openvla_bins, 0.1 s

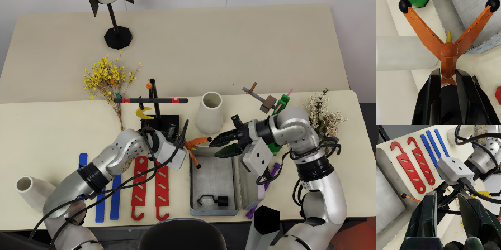R 59 52 691, -82 33 47, -54 -70 -47, 21. L -17 45 836, 64 2 77, -36 89 27, 13. Camera 864, -1 -46 -89

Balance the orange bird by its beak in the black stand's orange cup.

123 129 129 136 128 116 61 126 131 123 138 135 134 20
